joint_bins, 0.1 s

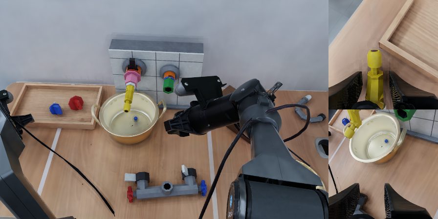R joints -10 79 -48 46 58 -55, 278 -45 149, 28 59 -76, 52 -76 -40, 35. L joints 41 109 -59 -12 20 19, 312 430 20, 37 24 -90, 57 -82 2, 39. Camera -133 -41 702, 64 4 -77, 6 -100 0

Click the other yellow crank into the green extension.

128 128 128 128 128 128 100 129 128 127 126 130 130 0
